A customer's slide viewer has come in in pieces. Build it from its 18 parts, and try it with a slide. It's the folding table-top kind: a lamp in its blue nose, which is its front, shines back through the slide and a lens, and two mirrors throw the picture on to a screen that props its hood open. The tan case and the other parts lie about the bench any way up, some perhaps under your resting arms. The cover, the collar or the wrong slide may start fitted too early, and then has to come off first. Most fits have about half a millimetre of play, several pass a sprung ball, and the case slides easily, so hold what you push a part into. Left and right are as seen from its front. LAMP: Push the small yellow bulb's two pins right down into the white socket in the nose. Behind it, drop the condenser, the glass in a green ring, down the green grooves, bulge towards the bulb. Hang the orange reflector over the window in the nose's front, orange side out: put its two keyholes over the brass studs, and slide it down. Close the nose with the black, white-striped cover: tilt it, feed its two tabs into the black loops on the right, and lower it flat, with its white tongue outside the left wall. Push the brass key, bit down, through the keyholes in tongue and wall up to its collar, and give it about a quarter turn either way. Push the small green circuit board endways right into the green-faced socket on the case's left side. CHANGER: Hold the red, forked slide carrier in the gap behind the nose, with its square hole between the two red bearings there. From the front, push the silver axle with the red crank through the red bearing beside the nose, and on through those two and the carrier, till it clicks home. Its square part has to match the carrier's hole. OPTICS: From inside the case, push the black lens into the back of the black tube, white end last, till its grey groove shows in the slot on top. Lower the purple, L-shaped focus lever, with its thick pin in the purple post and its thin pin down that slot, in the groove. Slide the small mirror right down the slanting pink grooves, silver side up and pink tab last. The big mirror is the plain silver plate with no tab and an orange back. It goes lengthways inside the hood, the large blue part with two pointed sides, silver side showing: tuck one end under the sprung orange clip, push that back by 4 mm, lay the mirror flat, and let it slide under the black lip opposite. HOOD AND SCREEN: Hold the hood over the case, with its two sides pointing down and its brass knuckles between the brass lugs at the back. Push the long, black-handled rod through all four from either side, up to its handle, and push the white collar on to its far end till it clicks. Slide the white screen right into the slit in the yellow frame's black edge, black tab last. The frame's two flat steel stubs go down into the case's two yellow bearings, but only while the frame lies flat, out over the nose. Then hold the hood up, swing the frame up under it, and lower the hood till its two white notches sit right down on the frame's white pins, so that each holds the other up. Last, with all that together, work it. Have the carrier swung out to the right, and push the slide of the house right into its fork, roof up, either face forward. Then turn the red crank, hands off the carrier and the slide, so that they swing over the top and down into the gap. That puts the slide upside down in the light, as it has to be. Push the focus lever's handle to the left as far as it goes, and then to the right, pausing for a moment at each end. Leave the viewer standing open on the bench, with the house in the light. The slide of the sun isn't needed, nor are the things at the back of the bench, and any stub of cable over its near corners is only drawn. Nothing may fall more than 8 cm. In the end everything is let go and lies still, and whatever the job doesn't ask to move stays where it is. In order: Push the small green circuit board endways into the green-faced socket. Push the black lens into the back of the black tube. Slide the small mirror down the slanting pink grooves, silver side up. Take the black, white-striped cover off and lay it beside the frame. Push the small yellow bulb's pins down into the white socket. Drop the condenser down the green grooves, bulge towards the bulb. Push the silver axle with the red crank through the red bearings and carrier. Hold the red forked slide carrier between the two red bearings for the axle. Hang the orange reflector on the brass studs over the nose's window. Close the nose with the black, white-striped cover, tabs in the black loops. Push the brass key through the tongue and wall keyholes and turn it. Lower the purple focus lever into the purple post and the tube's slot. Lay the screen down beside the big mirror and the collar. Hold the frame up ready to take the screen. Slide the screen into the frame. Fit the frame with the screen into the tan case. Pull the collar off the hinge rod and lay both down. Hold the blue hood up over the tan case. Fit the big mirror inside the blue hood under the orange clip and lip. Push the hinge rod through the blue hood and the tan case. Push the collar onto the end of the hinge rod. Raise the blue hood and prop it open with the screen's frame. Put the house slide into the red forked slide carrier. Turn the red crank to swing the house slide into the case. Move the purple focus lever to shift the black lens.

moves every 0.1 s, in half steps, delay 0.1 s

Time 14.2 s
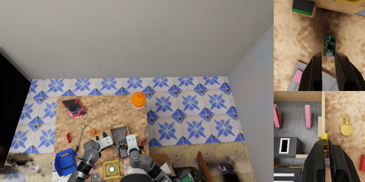C564 R496772307483569570597501523005e539744250 L458782298524596516544504410013e438731248

L495506532
L495508523494500501490
L496508516494500499490
L496506512
L499506510494500499490
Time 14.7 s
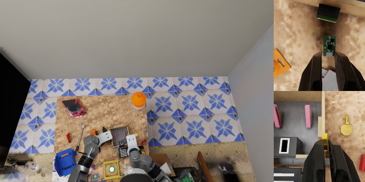C564 R496772307483569570597501523005e539744250 L457782305523596515544504410013e440730254

L503506508492502499490
L503508508490502499490
L503508508490504499490
L503508507490504499490
L502506502492502499490
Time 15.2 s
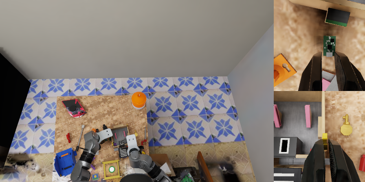C564 R496772307483569570597501523005e539744250 L457783307523597510543499410013e442729258

L502504498
hold
hold
hold
hold
hold
